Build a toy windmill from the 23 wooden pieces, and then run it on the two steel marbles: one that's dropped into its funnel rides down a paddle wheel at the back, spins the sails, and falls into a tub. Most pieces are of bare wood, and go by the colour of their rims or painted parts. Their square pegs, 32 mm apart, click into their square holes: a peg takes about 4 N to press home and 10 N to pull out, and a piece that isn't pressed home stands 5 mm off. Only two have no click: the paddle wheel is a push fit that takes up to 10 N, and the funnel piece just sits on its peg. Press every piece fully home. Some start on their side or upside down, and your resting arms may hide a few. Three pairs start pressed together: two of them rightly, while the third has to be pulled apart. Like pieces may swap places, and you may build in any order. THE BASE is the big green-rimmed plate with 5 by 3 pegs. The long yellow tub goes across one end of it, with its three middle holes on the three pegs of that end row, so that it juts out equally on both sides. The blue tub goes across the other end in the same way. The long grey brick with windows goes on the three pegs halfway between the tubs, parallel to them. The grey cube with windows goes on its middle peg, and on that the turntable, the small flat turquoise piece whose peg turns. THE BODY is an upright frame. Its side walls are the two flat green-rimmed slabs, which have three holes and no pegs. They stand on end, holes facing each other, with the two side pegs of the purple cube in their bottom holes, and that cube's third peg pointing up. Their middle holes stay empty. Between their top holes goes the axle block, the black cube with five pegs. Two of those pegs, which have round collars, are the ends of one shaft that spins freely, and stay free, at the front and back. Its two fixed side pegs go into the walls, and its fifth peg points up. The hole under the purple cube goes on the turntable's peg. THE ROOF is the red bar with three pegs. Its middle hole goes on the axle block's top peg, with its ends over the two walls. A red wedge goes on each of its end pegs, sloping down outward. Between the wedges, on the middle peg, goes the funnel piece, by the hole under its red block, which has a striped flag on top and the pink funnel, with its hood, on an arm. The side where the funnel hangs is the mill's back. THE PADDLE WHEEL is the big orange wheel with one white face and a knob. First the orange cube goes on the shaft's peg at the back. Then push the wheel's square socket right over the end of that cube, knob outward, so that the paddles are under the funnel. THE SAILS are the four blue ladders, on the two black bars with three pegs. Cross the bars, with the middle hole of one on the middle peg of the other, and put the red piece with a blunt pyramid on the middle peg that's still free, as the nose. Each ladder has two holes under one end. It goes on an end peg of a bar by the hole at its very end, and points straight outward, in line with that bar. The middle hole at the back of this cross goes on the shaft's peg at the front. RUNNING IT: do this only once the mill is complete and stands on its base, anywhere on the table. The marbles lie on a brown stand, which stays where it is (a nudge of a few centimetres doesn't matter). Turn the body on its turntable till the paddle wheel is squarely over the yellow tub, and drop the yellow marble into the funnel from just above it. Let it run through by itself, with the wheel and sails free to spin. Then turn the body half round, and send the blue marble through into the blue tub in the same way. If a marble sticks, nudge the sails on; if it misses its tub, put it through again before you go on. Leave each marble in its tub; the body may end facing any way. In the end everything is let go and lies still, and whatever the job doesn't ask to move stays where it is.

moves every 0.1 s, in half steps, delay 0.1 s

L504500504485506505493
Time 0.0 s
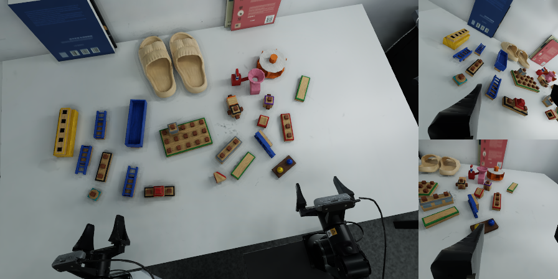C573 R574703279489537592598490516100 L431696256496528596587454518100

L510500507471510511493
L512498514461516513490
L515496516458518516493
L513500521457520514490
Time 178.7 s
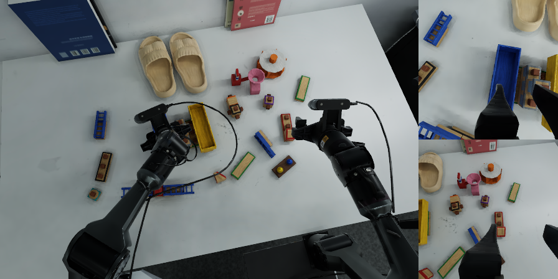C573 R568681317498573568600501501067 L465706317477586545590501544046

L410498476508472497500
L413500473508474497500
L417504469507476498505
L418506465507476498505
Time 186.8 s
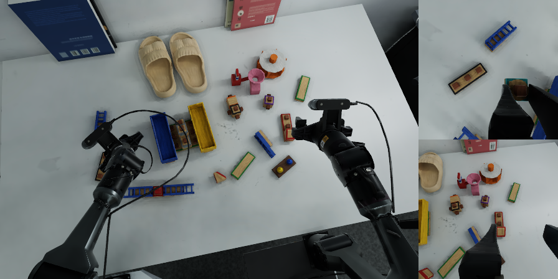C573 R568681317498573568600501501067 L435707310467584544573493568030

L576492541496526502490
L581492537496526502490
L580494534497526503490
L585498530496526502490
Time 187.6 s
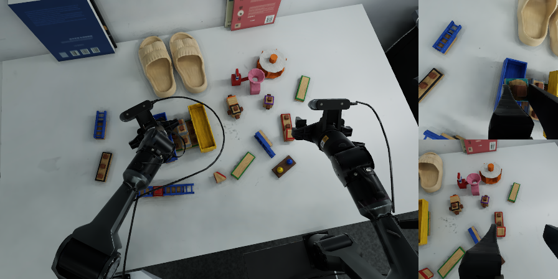C573 R568681317498573568600501501067 L461703321480584550589495545030

L574506512496524502490
L561508508497520503490
L550514505497516503490
L541520503499512501490
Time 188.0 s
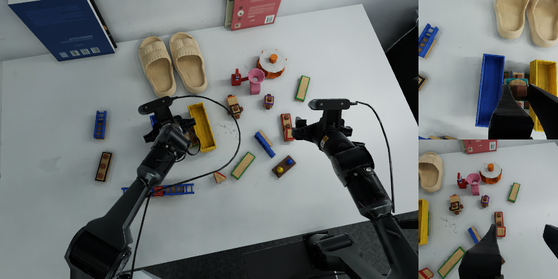C573 R568681317498573568600501501067 L471702323485585550594496535030

L534520502497510500490
L530518500497508500490
L528516502500508500490
L526516502500506500490
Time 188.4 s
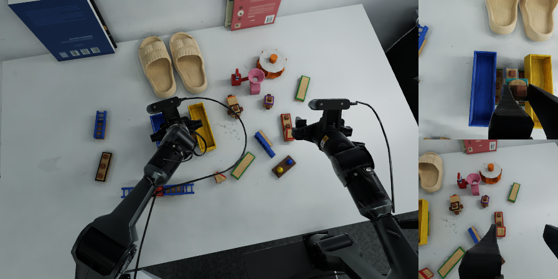C573 R568681317498573568600501501067 L476704323487586550595497530030

L524514503
L519516504
L514518505
L510516504
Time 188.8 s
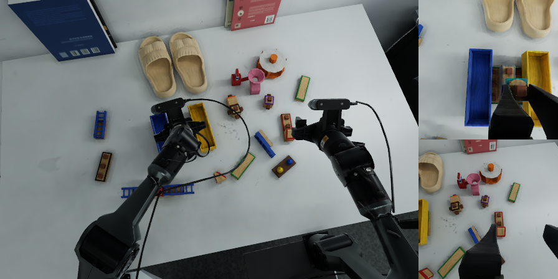C573 R568681317498573568600501501067 L478706323487586549596498528030

L510514504
L510512504
L509512503
L509512503
L509512503
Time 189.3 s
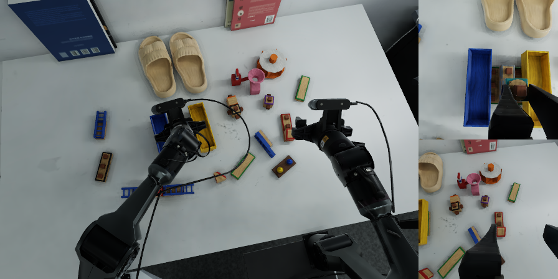C573 R568681317498573568600501501067 L479706323488586549596498528030

L506510503
L503506503
hold
hold
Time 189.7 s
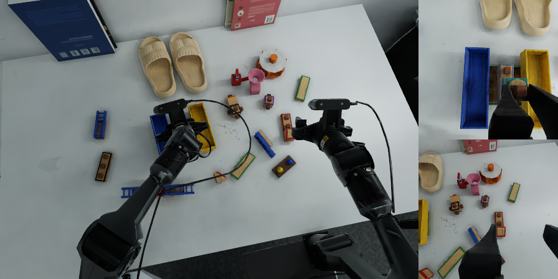C573 R568681317498573568600501501067 L480708323488586550596497527030

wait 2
L500506500
L500510500
L500512500
L500510500
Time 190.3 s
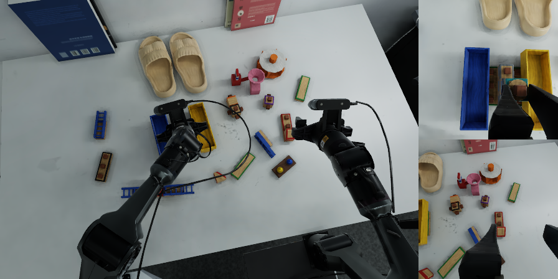C573 R568681317498573568600501501067 L480708323488586550596497527030

L500508500
L500510500
L499514501500502500490
L497516503
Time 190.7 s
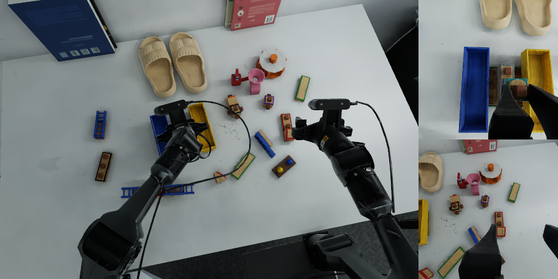C573 R568681317498573568600501501067 L480710323488586551596497527030

L494526497496500502490
L493534490492498503490
L491538489489498503490
L491544486487496505490
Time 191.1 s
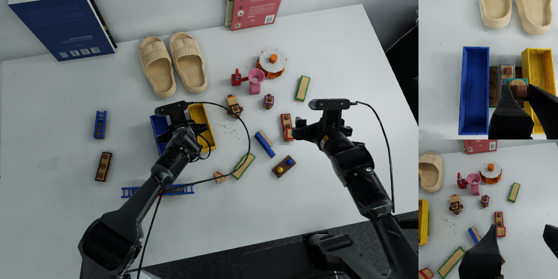C573 R568681317498573568600501501067 L480711324489585551596497526030

L491548483487496505490
L489548482486496503490
L489552479485496505490
L488556478483496506490
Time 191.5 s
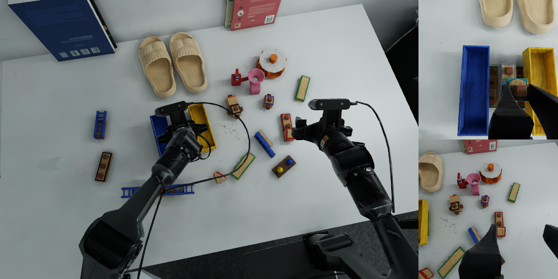C573 R568681317498573568600501501067 L480711323488586550596498527030

L488560475482496508490
L486562474480496506490
L486560474480496506490
L486560476482496508490
L486560476483496506490
L488560475483496506490
L488560475482496508490
L485560475482496508490
L486560474480496506490
L488560475483496506490
L486560476482496508490
L485560475482496508490
L486560474482496508490
L488560475483496506490
L488560475482496508490
L500500500500500500490
hold
L500508497
L500508497
L500502500500500500490
L501494501
L501494501501500499518
L501496501501500499518
L501496501501500499511
L501496501
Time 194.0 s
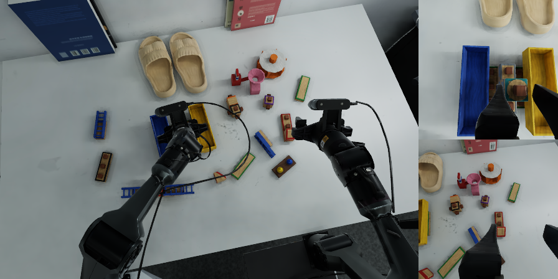C573 R568681317498573568600501501067 L480711324488585551596497527046

hold
hold
L502456483
L505414469
L502422472
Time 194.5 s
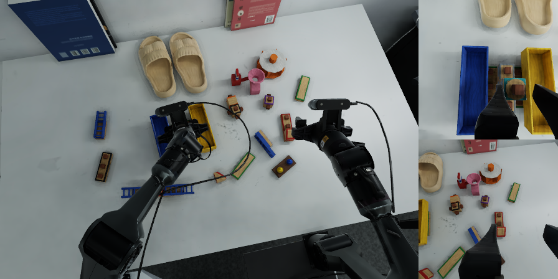C573 R568681317498573568600501501067 L480709323489585551596497526047

L501448482
L500480492
L500494494
L500494494
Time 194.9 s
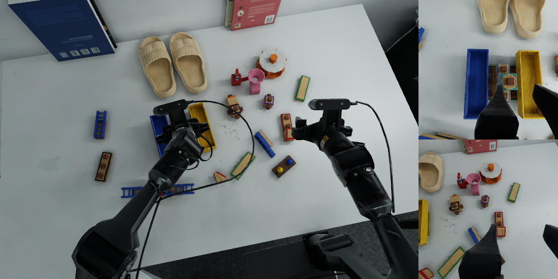C573 R568681317498573568600501501067 L480701321488585552596497526047

L501494496
L501494499
L500494500
L500496500
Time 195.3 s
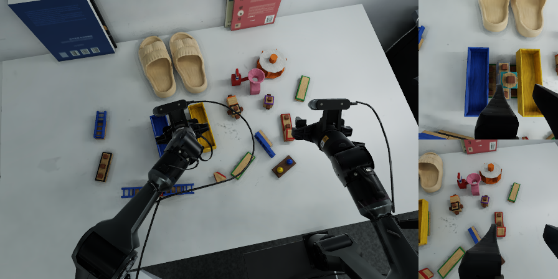C573 R568681317498573568600501501067 L480701320488585551596497527047

hold
hold
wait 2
L490504490496486493500
L480506481492474485500
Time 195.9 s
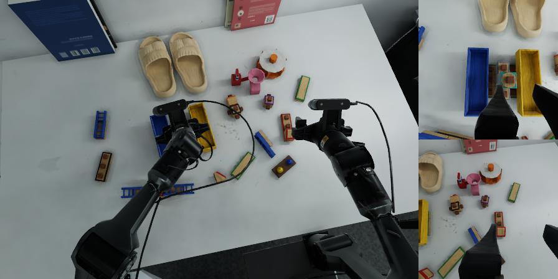C573 R568681317498573568600501501067 L481701320489585551596497527047

L472512471489464476500
L469516466488460475500
L468522464486458476500
L469524463488458478500
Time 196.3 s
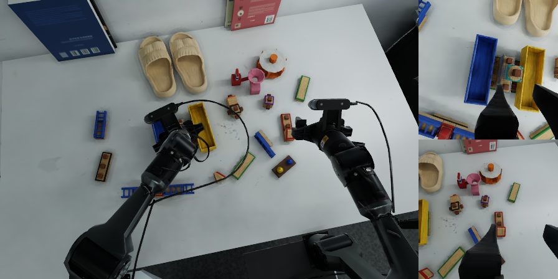C573 R568681317498573568600501501067 L478701315491589545589487543047

L469526460487458479500
L467526459487458479500
L469526457485458481500
L470528456485458481500
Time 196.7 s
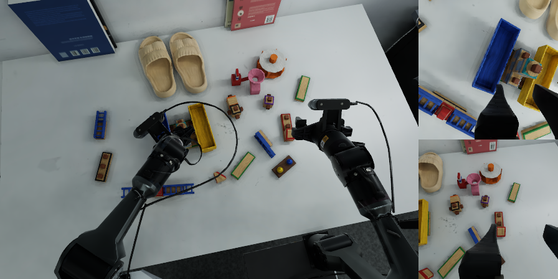C573 R568681317498573568600501501067 L474703310492592539578481560047

L471530451484456482505
L470530450482456484505
L471530449482456484500
L473532447481456485500
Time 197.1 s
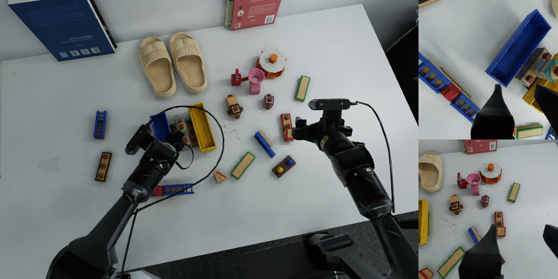C573 R568681317498573568600501501067 L470707302494595529557479579051

L473534444481456485500
L473534444480456487500
L474534443480456489500
L475534441480456489500
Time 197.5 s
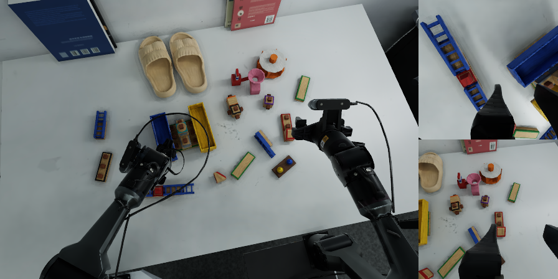C573 R568681317498573568600501501067 L467710295496598521538482591051

L475532441480458492500
L478530447481462494500
L481526455483468495500
L488518469489478498500
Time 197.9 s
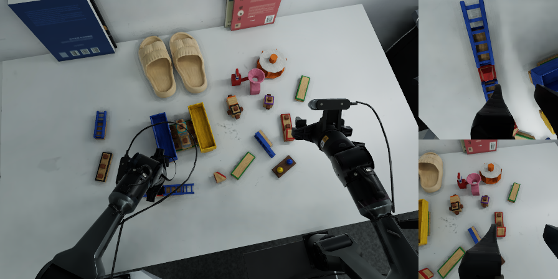C573 R568681317498573568600501501067 L463714286498599511517490598051

L489516473490482499500
L488516475490484499500
L488516475490484499500
L488516475490484499500
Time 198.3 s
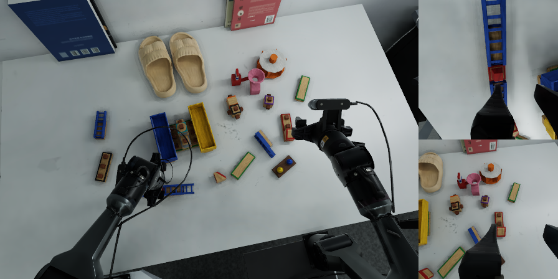C573 R568681317498573568600501501067 L462716282499600507507493600051

L488516475490484499500
L489516473490486499500
L489516476490486499500
L491512481492490500500
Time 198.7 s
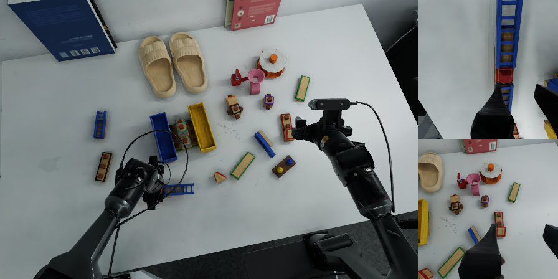C573 R568681317498573568600501501067 L461718279500600503499497600051

L492510488494492500500
L493508490496494502500
L493508490496496502500
L493508490496496502500
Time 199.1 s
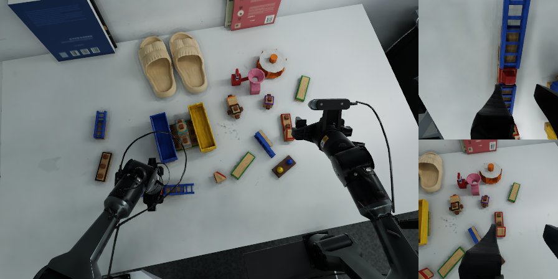C573 R568681317498573568600501501067 L461718278501600502497498600051

L493508490496496502500
L493506493
L496504496
L497502497
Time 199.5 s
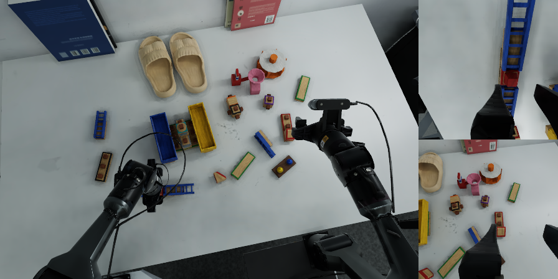C573 R568681317498573568600501501067 L460719277500600501496499600051

hold
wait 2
L500524500
L500546500
L502554504
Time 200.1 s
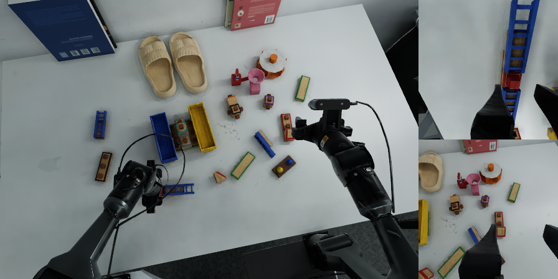C573 R568681317498573568600501501067 L460719277500600500495500600051

L503552508
L503544508
L503538508
L503526508
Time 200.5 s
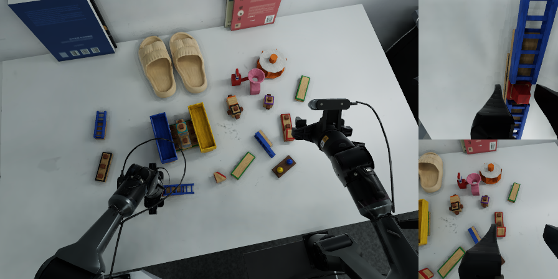C573 R568681317498573568600501501067 L460728276500600499495501600051

L503514508
L502508507503500500466
L502506507501500501466
L503506506500500500481
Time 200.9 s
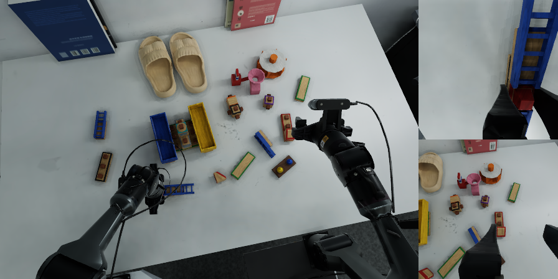C573 R568681317498573568600501501067 L460730276500600500495500600034

L503506506500500500488
L500506506501500501488
L502506504500502500488
L500486503
L500468503
L501454501
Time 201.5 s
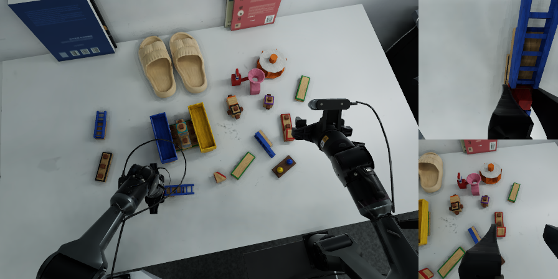C573 R568681317498573568600501501067 L460729277500600499495501600031

L501442499
L500450497
L499464499
L499476499
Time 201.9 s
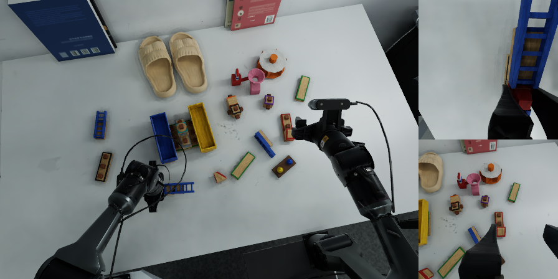C573 R568681317498573568600501501067 L460724277499600498495502600031

L501480499
L501480499
L500480500
L500484500
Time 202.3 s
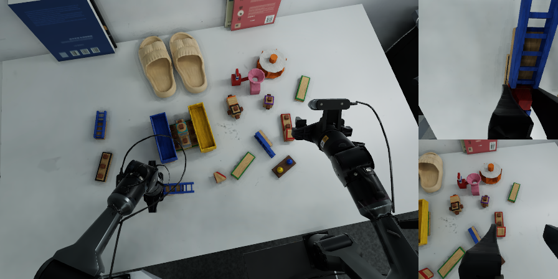C573 R568681317498573568600501501067 L460723277499600499495501600031

L500492500
hold
hold
hold
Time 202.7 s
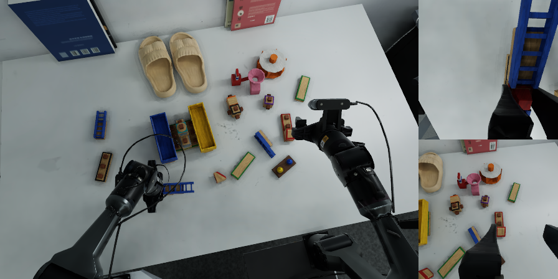C573 R568681317498573568600501501067 L460722277500600499495501600031

L478496518500504500490
L455494537500508500490
L438492552500510500490
L431498551499512501490
L428500545497512500490
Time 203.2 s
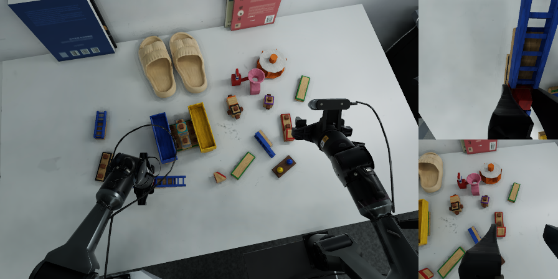C573 R568681317498573568600501501067 L453719284500600501499499600031

L426500541497512500490
L423500538497512500490
L423500535497512500490
L422502531497512500490
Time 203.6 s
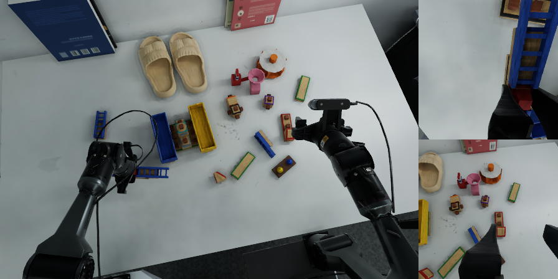C573 R568681317498573568600501501067 L440718291500600501505499600031

L450504519497508500490
L447504516497508500490
L442504515496508499490
L438504516496510499490
